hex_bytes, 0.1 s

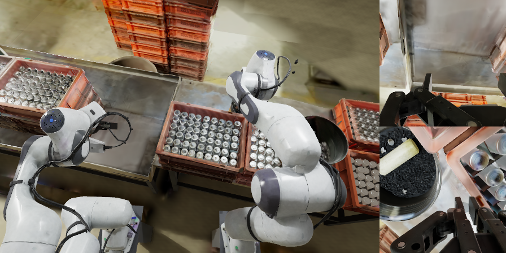R 255 860 599, -7 100 3, -74 -3 -67, 14. L -365 804 452, 4 89 46, -100 1 7, 88. Camera 1192, 1 87 49, 100 -1 0

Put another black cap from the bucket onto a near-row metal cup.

8108B180E80785389EFFF800800800800800800000
